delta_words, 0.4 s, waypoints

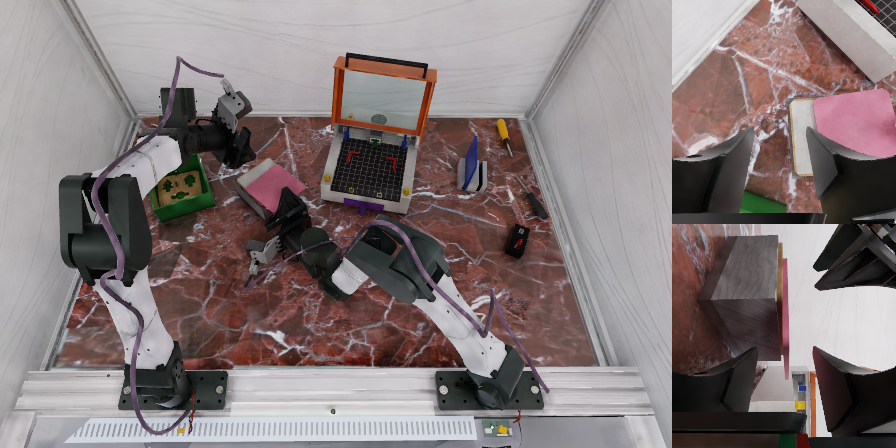R -111 788 528, -61 0 79, 0 -100 0, 59. L -205 723 637, 63 52 58, 64 7 -77, 53. Camera 857, 1 86 51, 100 -1 0

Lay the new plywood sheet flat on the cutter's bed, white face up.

R right 0 tipaway 0 close 42 L left 10 up 6 near 13 tipnear 1 ccw 3 close 1
